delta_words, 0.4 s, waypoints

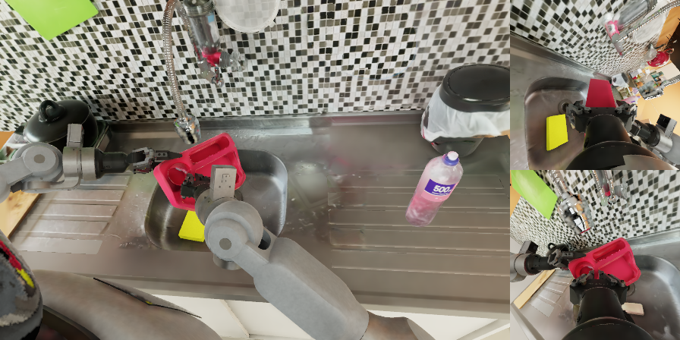R -232 571 460, -46 44 77, 85 46 25, 14. L -265 553 496, 87 40 29, 49 -78 -40, 102. Camera 704, -10 78 62, 99 13 0

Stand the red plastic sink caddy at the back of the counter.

R right 2 away 1 tipaway 0 close 14 L left 33 up 15 near 10 close 1
